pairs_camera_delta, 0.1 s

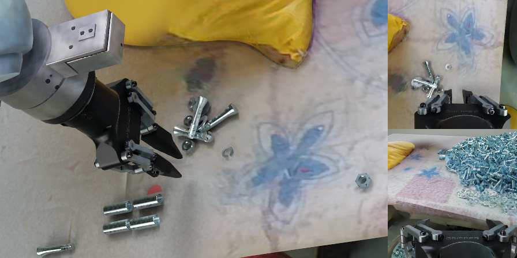R 411 55 482, 15 -41 90, 84 -43 -33, 103. L -20 36 904, 54 40 74, -2 88 -47, 21. Camera 710, -54 -40 -74

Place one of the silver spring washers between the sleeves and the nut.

L: position x=+18 y=-12 z=-6 rotation rx=+0.4 ry=+0.1 rz=-0.1 grip=-1
